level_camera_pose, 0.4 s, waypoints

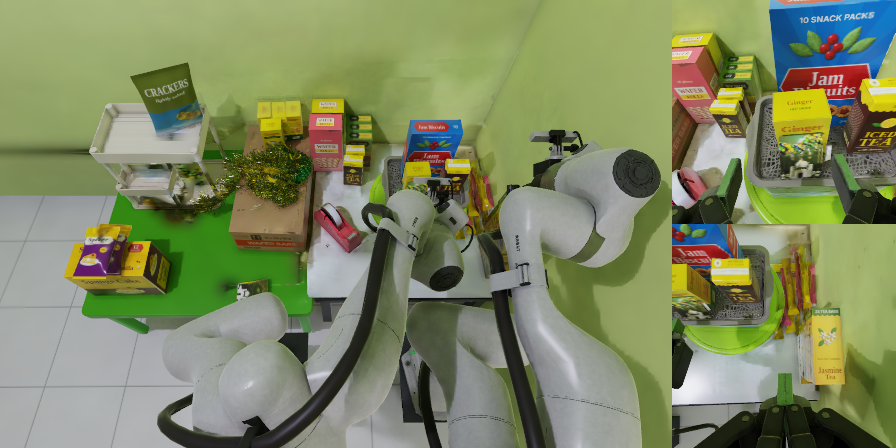R 410 738 470, 0 88 47, 100 0 0, 0. L 200 859 558, -2 46 89, 100 3 0, 82. Camera 1143, -1 88 47, 100 1 0
R603684368500588547600500500000 L550715390498546589600503500082

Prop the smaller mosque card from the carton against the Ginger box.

done
